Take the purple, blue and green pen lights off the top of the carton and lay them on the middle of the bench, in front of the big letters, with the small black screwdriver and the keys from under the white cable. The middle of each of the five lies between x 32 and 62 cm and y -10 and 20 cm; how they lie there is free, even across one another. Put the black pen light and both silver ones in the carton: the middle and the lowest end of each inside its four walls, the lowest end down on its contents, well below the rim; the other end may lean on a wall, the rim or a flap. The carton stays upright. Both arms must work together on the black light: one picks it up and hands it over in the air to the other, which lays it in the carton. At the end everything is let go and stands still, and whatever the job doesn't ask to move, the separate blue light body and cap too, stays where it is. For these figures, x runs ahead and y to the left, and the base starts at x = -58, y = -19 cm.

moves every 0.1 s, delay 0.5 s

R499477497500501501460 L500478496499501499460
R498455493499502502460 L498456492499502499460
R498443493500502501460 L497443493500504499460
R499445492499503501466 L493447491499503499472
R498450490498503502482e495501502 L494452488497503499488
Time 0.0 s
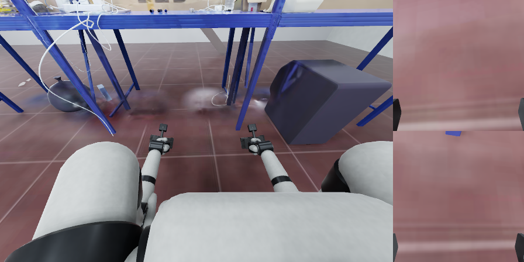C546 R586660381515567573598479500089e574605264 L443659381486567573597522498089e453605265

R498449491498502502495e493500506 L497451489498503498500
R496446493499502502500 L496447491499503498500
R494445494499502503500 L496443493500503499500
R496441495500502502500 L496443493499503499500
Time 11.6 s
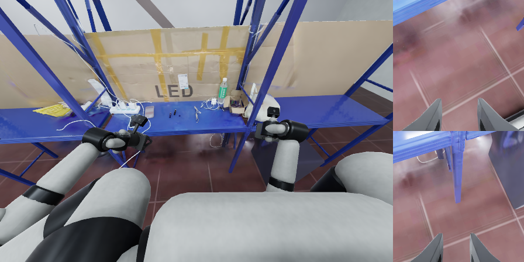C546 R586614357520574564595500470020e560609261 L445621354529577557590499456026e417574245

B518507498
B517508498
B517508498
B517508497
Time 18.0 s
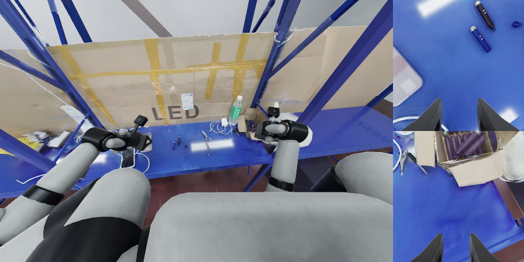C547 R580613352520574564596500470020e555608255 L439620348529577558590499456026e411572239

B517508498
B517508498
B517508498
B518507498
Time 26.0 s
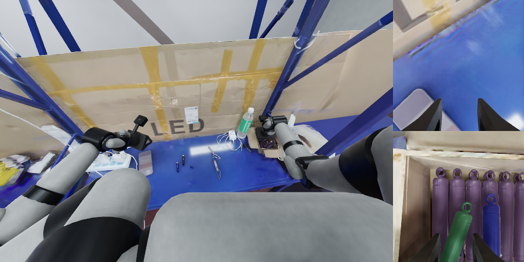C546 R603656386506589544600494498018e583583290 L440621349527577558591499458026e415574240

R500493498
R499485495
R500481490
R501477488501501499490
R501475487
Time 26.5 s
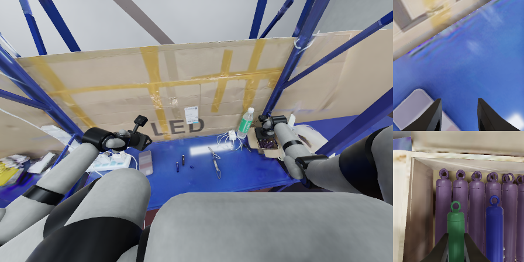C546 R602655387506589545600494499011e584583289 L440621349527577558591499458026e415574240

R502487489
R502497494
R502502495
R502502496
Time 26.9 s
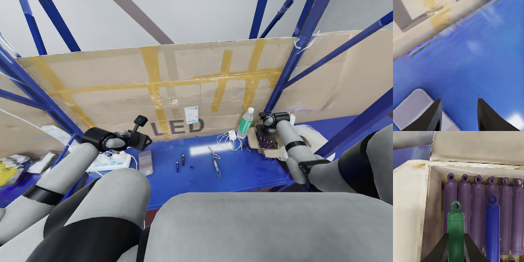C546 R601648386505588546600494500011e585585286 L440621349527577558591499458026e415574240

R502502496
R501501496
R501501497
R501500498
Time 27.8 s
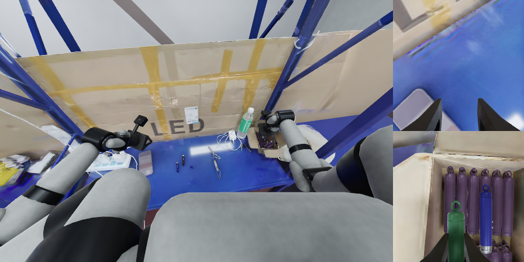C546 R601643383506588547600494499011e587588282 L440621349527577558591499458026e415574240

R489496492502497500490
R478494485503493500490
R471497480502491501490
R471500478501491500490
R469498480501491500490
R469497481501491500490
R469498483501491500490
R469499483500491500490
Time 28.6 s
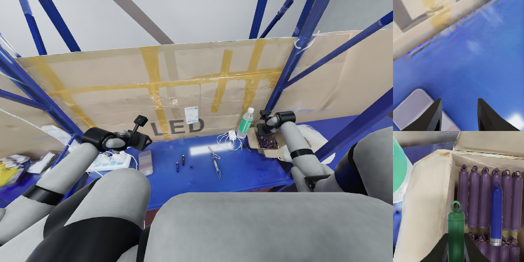C546 R596641380503587550600494504011e588591277 L440621349527577558591499458026e415574240

R467500484499491500490
R467499485500491500490
R467499486500491500490
R467500486500491500490e506496496
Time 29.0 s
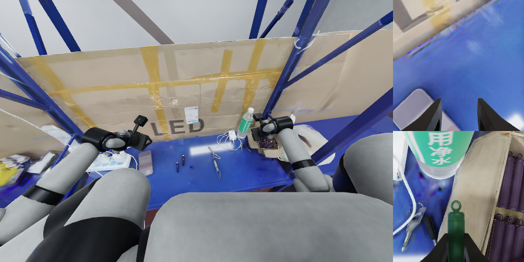C546 R584640373497586552598493517011e590595269 L440621349527577558591499458026e415574240

R467500487500491500490e506495498
R468498489500491500490
R468495491501491500490
R467496490501491500490
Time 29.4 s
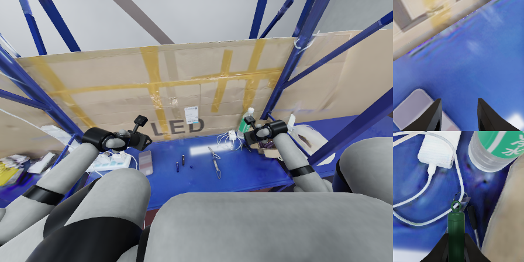C546 R571640366491586551595493529011e591596265 L440621349527577558591499458026e415574240

R469496491501491499490
R469495491501491499490
R468494491502491499490
R469495491502491499490
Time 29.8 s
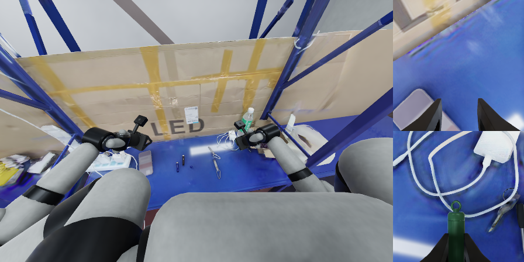C546 R557642360484587547591495541011e592596264 L440621349527577558591499458026e415574240

R468496491501491500490
R467495492501491500490
R467497494501492500490
R466500495500492500490
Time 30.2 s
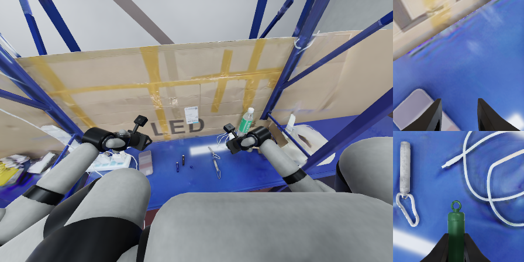C546 R544642354478587544585495552011e591596264 L440621349527577558591499458026e415574240

R468506496499492500490
R468508497499492501490
R468511500499493502490
R468514501498493501490
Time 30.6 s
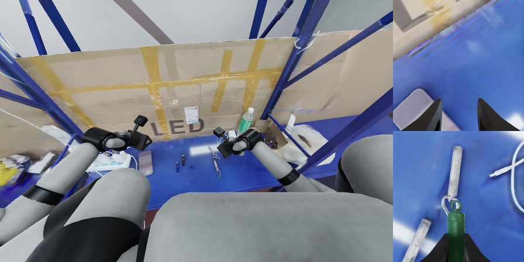C546 R531643349473588540578495563011e590595266 L440621349527577558591499458026e415574240

R479506502500496501490
R481504503500496502490
R480506504500496502490
R479509501499496501490
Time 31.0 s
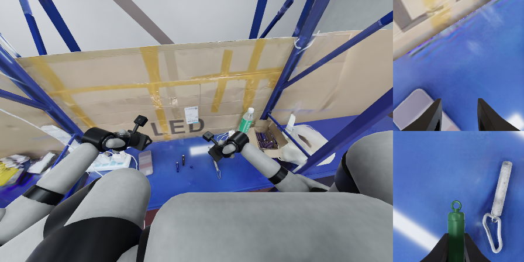C546 R519647346470589534571496571011e586595270 L440621349527577558591499458026e415574240

R485502501500497501490
R490502505
R493504506
R492506504
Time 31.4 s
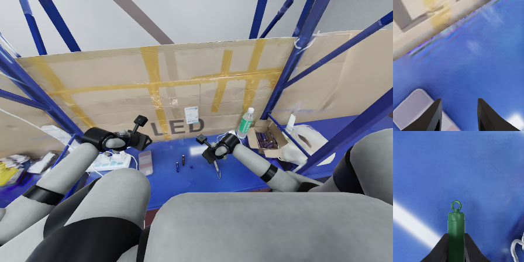C546 R512653345468590530567499575011e581595274 L440621349527577558591499458026e415574240

R491504503
R491503503
R493500502
R493500502
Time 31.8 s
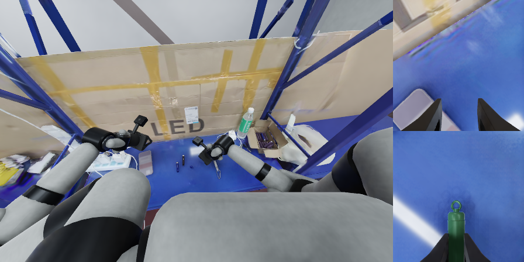C546 R508657345468590528565500576011e578595276 L440621349527577558591499458026e415574240

R493502503
R493503503
R493499502501498501514
R495497501501498501510
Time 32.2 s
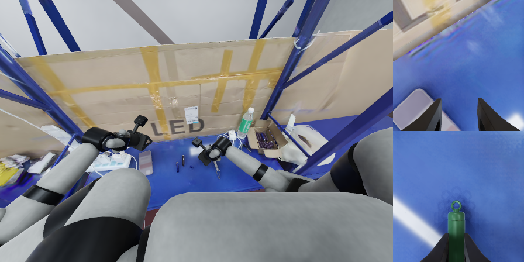C546 R507660346468590528565500576011e576595276 L440621349527577558591499458026e415574240

R496497501500499501507
R496497502
R497497501
R497497502
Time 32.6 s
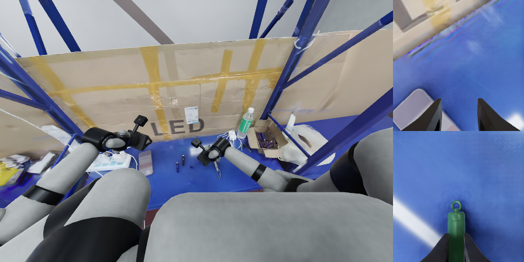C546 R506662347467590528565500576011e575595277 L440621349527577558591499458026e415574240

R498497502
R498497501
R499498500
hold
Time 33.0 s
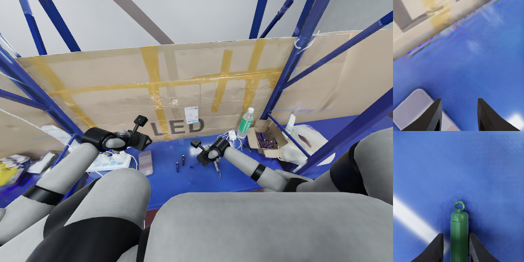C546 R506662346467590528564500577019e575595277 L440621349527577558591499458026e415574240

hold
hold
hold
R504491497
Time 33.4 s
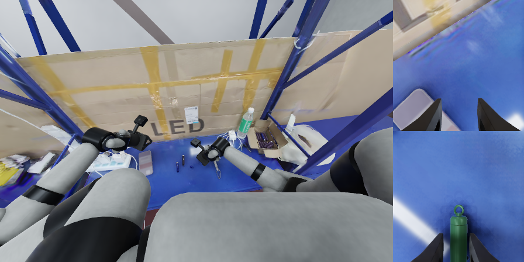C546 R505661347466590528564500577019e576595277 L440621349527577558591499458026e415574240

R508482495501499500500
R519475493504498500511
R530475493506498498511
R535478493507498497506
R534480493507497497500
R535482495506497497500
R536483497506496497500
R537486500505495495500
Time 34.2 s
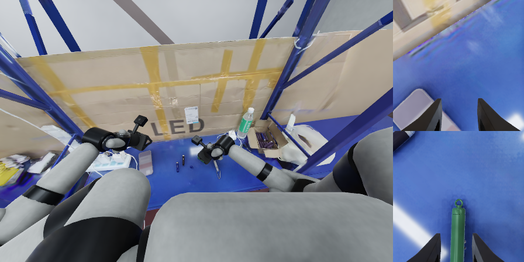C546 R508653346464588532562497579026e581593275 L440621349527577558591499458026e415574240

R538487502504494493500
R539491505503494492500
R539494506503493491500
R539497505502493490500
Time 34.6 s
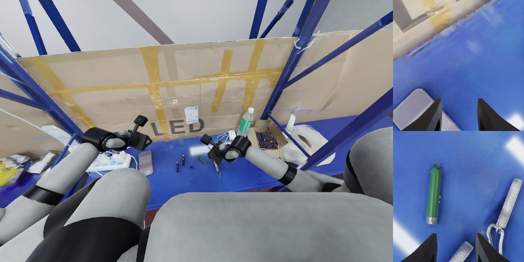C546 R520645344465585538557487581029e595587271 L440621349527577558591499458026e415574240

R539497506501493490500
R540496507501494490500
R542497507501494490500
R540498506501493490500
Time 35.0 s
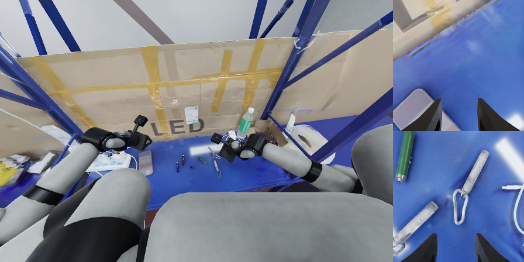C546 R534641345469586540549479585029e606577270 L440621349527577558591499458026e415574240

R540498506501493490500
R540497507501494490500
R541497507501494490500
R540497506501493490500
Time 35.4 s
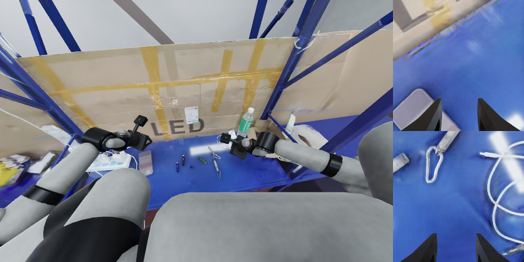C546 R548640347476589539536471589029e612565270 L440621349527577558591499458026e415574240

R540497505501493490500
R540497506500493490500
R540497507500493489500
R539496509498493488500
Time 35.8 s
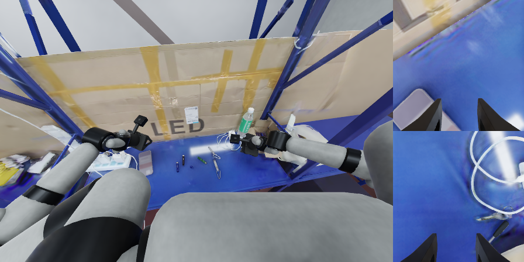C546 R563639350484591538523466591029e616556269 L440621349527577558591499458026e415574240

R537495509495492488500
R536493513493492488500
R531492514493492488500
R517494511495495492500
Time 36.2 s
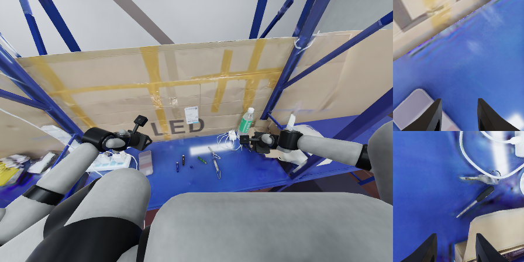C546 R578639353492592538508463593029e618550268 L440621349527577558591499458026e415574240

R511494510496495494494
R513496509495495494494
R516495510496496494500
R512494509497497495500
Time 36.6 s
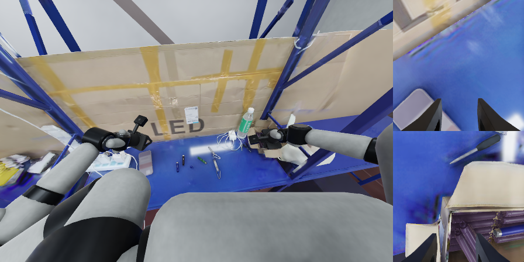C546 R594638356505595529491471595029e618546269 L440621349527577558591499458026e415574240

R506495506498498497500
R504500505499498498500
R504503504
R504504503499500499500
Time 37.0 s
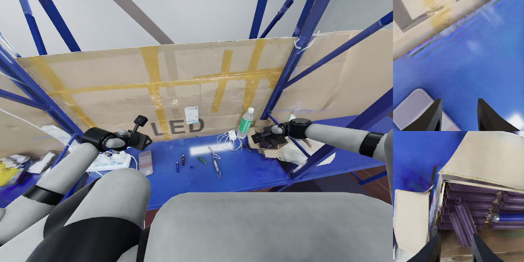C546 R600637359513597523481480596023e617546272 L440621349527577558591499458026e415574240

R504504503
R503505503499499499500
R502503502
R500502500
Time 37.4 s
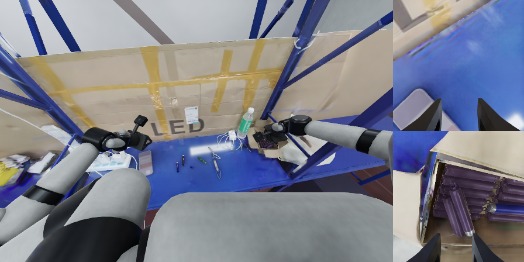C546 R602637361517596521477484596023e616546274 L440621349527577558591499458026e415574240

hold
hold
R502500499
hold
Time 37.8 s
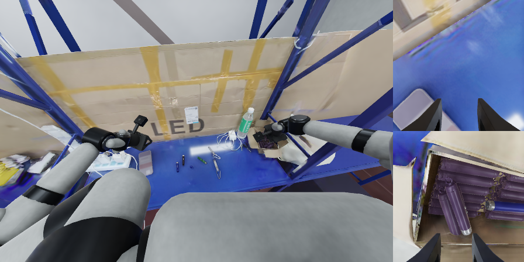C546 R604638363519596520476485596023e615548275 L440621349527577558591499458026e415574240

hold
hold
hold
hold
hold
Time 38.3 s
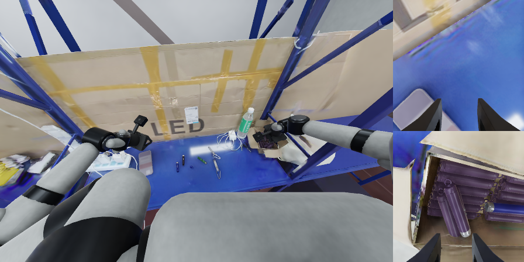C546 R604639363518596520476485596023e615548275 L440621349527577558591499458026e415574240

R503511503
R507522506499501500500
R505526505
R498523505
R497516507
R499513506
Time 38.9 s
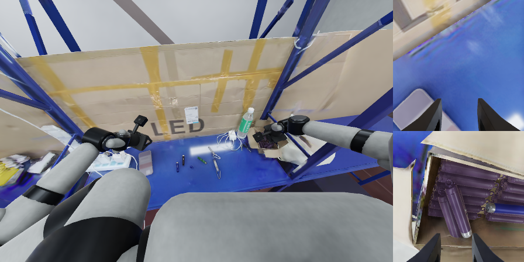C546 R605639363519596520476485596023e614549276 L440621349527577558591499458026e415574240

R498508504
R497504502
R498502501
R499500502
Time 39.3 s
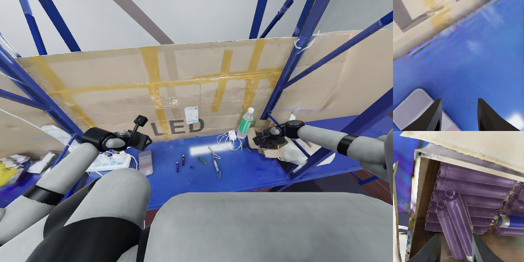C546 R608649365519597518477487597023e611555278 L440621349527577558591499458026e415574240

R499499503501500500477
R499499502501500500477
R498499502500500500490
R498499501500500500490
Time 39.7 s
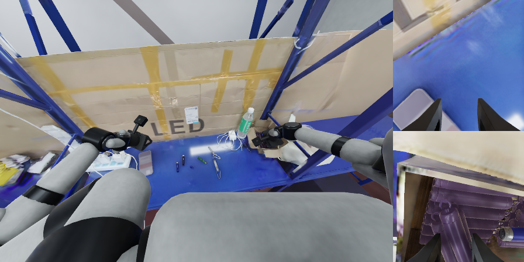C546 R608652366519597518477487596023e610558279 L440621349527577558591499458026e415574240

R498499501501500500490
R498495501
R498492501
R497484499500500501490
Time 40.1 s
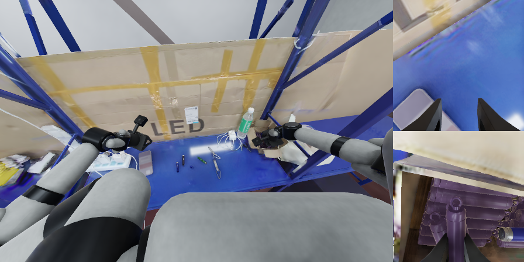C546 R608652366519597518477487596011e610558280 L440621349527577558591499458026e415574240

R499477497
R500468498500500501490
R499463499
R501476499
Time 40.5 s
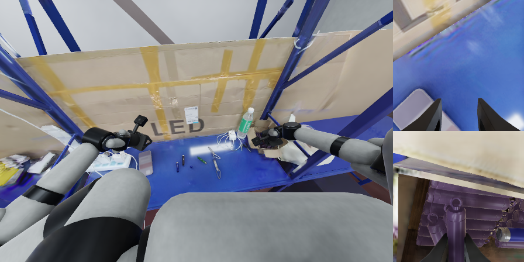C546 R607652366519596518477486596011e610558279 L440621349527577558591499458026e415574240

R503490499
R503498497
R501499497
R502499498
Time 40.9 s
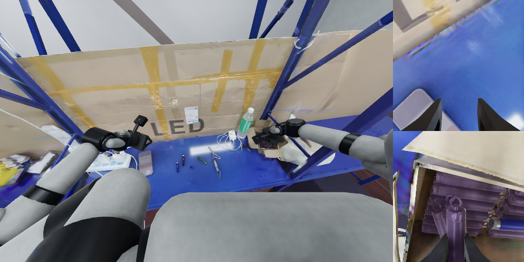C546 R605644365516597519476486596011e612553278 L440621349527577558591499458026e415574240

R502498498
R501498498
R501498499
hold
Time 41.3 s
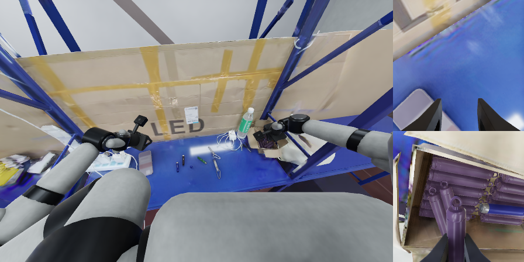C546 R605640366516597520475485596011e614550277 L440621349527577558591499458026e415574240

hold
hold
R487499494501498502490
R475499487502497503490
